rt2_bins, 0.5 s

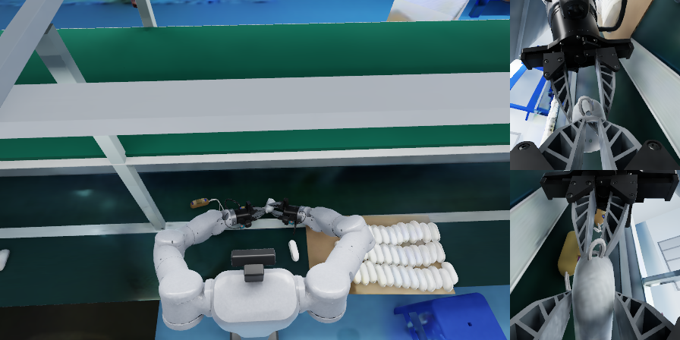R 484 -96 69, 42 86 -29, 46 7 88, 30. L 470 -67 74, 29 -93 -20, -42 6 -90, 10. Camera -173 9 1390, 55 -3 -83, -4 -100 0

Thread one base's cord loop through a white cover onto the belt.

0 129 128 128 127 128 128 204 116 128 136 128 128 128 171
